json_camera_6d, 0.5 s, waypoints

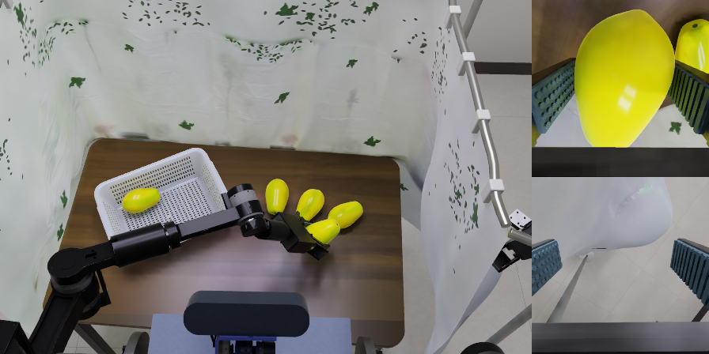R 485 136 1096, 3 26 97, 79 -60 14, 84. L 137 159 1465, 47 15 87, -54 -73 42, 67. Camera 1434, 0 -53 -85
{"right": {"position": [0.485, 0.136, 1.096], "rotation": [-0.615, -0.758, 0.219, 0.788, -0.599, 0.139], "gripper": 0.084}, "left": {"position": [0.137, 0.159, 1.465], "rotation": [-0.697, 0.668, 0.262, -0.542, -0.729, 0.417], "gripper": 0.067}}

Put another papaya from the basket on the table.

{"right": {"position": [0.485, 0.136, 1.096], "rotation": [-0.615, -0.758, 0.219, 0.788, -0.599, 0.139], "gripper": 0.084}, "left": {"position": [0.205, 0.194, 1.504], "rotation": [-0.665, 0.669, 0.332, -0.507, -0.731, 0.456], "gripper": 0.062}}
